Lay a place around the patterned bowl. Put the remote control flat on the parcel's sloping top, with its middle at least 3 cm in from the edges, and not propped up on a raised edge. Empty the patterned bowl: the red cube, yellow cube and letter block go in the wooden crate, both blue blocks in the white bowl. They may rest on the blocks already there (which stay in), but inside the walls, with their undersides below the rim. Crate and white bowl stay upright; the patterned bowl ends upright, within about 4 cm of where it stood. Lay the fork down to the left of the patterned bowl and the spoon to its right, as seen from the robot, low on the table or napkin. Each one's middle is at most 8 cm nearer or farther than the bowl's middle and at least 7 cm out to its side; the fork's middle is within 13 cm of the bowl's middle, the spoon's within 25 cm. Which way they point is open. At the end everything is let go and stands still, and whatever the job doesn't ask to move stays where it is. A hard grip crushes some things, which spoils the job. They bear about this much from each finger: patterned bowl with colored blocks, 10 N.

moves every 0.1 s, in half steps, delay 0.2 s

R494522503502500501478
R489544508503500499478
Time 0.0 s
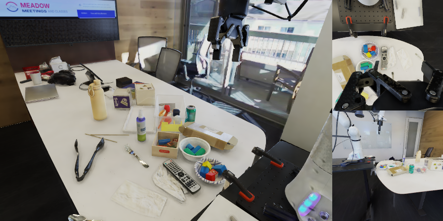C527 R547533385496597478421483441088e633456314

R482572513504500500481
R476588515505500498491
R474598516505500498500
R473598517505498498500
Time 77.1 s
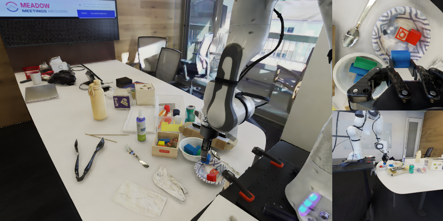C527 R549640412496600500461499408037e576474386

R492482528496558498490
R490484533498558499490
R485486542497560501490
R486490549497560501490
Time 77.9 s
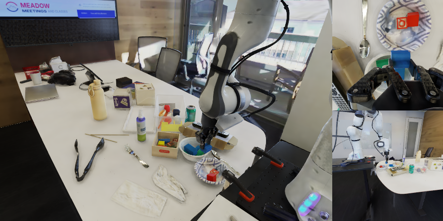C527 R551634423496600501419498441037e580470383

R481502553498558499490
R481506553496558498490
R482514552496560498490
R482522552496560498490
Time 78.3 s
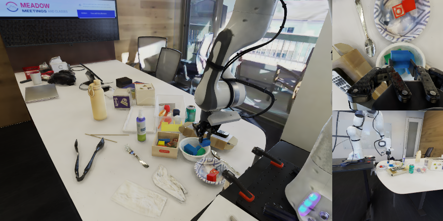C527 R551632431496600503406497466036e579470383

R482532547497558496490
R483540541497558496490
R483556536497542496490
R483566532497526496490
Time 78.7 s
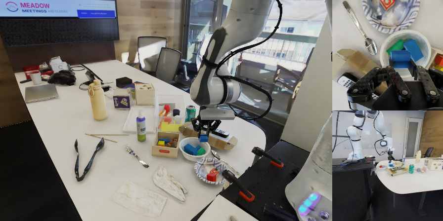C527 R550632437496600503400496494037e577471383

R487570529497514496490
R488560523499508497490
R490554520499506497490
R489548517500506500490
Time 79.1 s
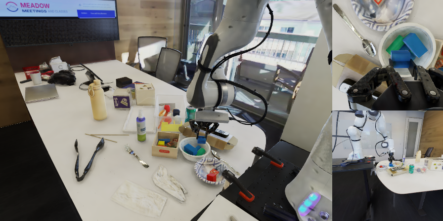C527 R550637440497600503400497506037e574476386

R489546517500506500490
R487544516
R486544513
R485544512
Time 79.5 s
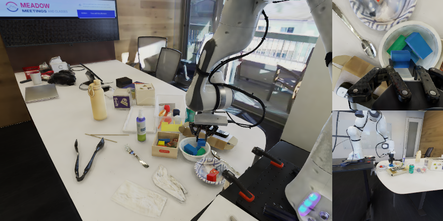C527 R550641441498600502400498506037e572479388

R486544510
R486538510
R486534510
R486528510
